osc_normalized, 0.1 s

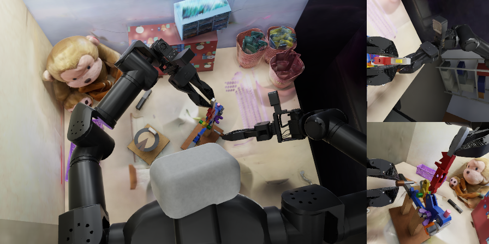R 333 -154 205, 8 90 -43, 42 -43 -80, 13. L 423 -105 315, -58 -64 -51, -74 67 1, 14. Camera 6 15 1266, 35 -2 -93, -10 -99 -2

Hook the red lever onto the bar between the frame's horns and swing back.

[0.007, 0.010, -0.001, 0.000, 0.000, 0.000, 1.00, 0.000, 0.000, 0.000, 0.000, 0.000, 0.000, 1.00]
